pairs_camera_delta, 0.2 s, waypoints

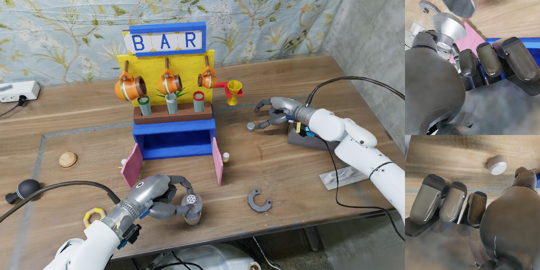R 205 -53 944, -50 48 72, -14 77 -62, 66, tips -62 -122 237, -62 -204 238, -22 -139 139, -2 -145 133, 13 -153 127. L -31 171 684, 72 42 55, -5 -76 65, 22, tips -51 154 216, -52 188 217, -21 150 135, -3 156 125, 14 163 110. Camera 793, 0 -58 -82

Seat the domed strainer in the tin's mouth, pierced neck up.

R: position x=+2 y=+2 z=+2 rotation rx=-0.2 ry=+0.3 rz=+0.0 grip=+3 thumb thumb_x=+0 thumb_y=+0 thumb_z=+0 index index_x=+0 index_y=+0 index_z=+0 ring ring_x=+0 ring_y=+0 ring_z=+0 | L: position x=+0 y=+7 z=+8 rotation rx=-0.2 ry=-0.7 rz=+0.5 grip=-22 index index_x=+0 index_y=+0 index_z=+0 ring ring_x=+0 ring_y=+0 ring_z=+0 little little_x=+0 little_y=+0 little_z=+0
